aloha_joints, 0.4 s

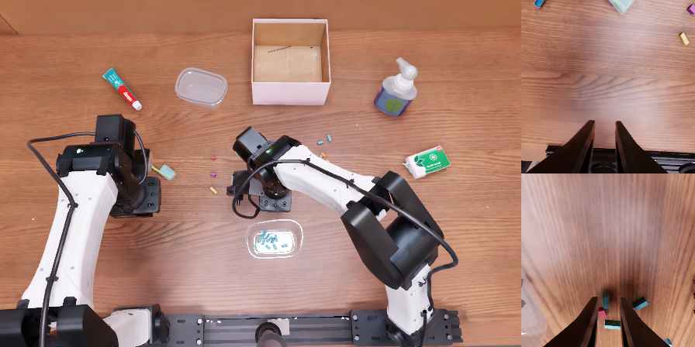R joints 42 118 79 -50 0 -45, 281 -3 25, 1 1 -100, 100 -7 1, 18. L joints 3 82 63 -72 0 0, 231 260 140, 0 -1 -100, 4 -100 1, 19. Camera 24 31 909, 34 0 -94, -2 -100 0
[0.048, 1.431, 1.101, -1.253, 0.001, -0.003, 0.20, 0.731, 2.056, 1.375, -0.875, -0.004, -0.780, 0.20]

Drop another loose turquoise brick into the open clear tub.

[0.048, 1.431, 1.101, -1.253, 0.001, -0.003, 0.21, 0.731, 2.096, 1.372, -0.876, -0.002, -0.772, 0.19]
